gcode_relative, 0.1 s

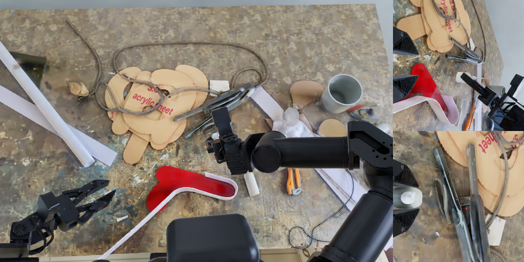R 444 -51 59, 48 15 -86, 30 -95 0, 31. L 259 272 176, 54 -70 -47, -79 -61 0, 29. Camera 66 7 1168, 35 1 -94, -1 -100 -1

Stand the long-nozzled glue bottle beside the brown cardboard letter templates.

T1 G91 G1 X0.2 Y1.2 Z-1.2 A0.0 B0.0 C0.0 S0.0
T2 G91 G1 X0.0 Y0.0 Z0.0 A0.0 B0.0 C0.0 S29.5
